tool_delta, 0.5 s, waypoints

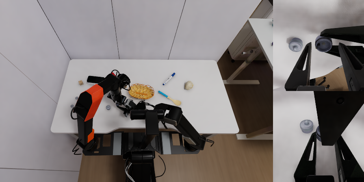R -108 888 398, -89 17 43, 43 0 90, 25. L -113 868 402, 0 100 -1, 90 -1 -44, 42. Camera 937, 1 87 49, 100 -1 0

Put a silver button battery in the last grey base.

R503500499500502499475 L499498477500500498501
